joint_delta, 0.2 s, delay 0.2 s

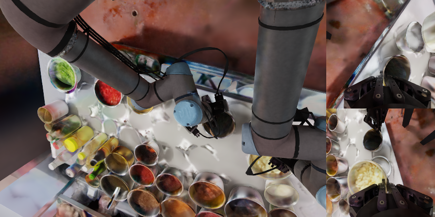R joints -96 -66 86 -124 -99 -58, -710 -278 181, -23 18 -96, 75 -59 -29, 7. L joints 285 -66 108 -157 -91 94, -605 -39 73, -39 -9 -92, -90 -19 40, 8. Camera -264 -176 857, -34 39 -85, -22 -92 -33

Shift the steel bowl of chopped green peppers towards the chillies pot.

R441463554478511457493 L493417527551501494521
